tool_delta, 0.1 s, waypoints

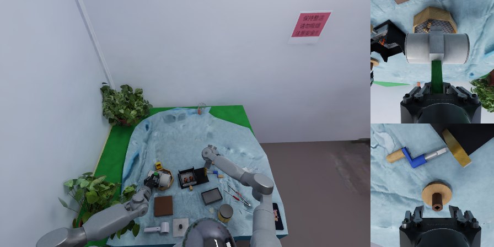R 203 1262 760, 23 87 44, -89 1 46, 55. L -209 1112 554, 17 52 83, -97 -4 22, 24. Camera 1345, -2 75 67, 100 2 0

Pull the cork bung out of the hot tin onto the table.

R498503498499500500499 L536506453522489439476
